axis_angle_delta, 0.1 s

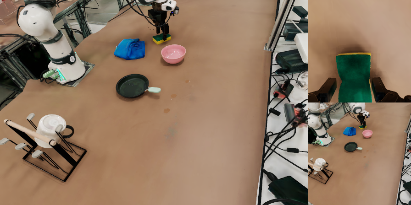R 366 458 30, -9 7 -99, 79 -60 -11, 63. Camera 839 -532 641, -35 56 -75, 91 41 -12

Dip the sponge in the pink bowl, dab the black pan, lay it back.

position: 0.0 0.0 -0.7; rotation: -0.61 -0.80 0.00 3.2; gripper: 6.3
